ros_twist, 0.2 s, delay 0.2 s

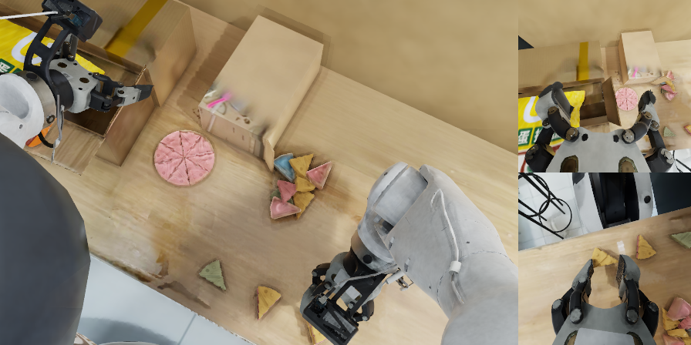R 315 -170 47, -63 15 -76, 23 97 0, 42. L 465 253 215, 82 -10 -56, -12 -99 0, 120. Camera 154 -152 965, 33 18 -93, 48 -88 0

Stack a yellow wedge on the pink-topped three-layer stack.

right_twist: {linear: {x: 0.002, y: 0.001, z: -0.007}, angular: {x: 0.00, y: 0.00, z: 0.00}}
right_gripper: {position: 0.035}
left_twist: {linear: {x: 0.000, y: 0.000, z: 0.000}, angular: {x: 0.00, y: 0.00, z: 0.00}}
left_gripper: {position: 0.120}
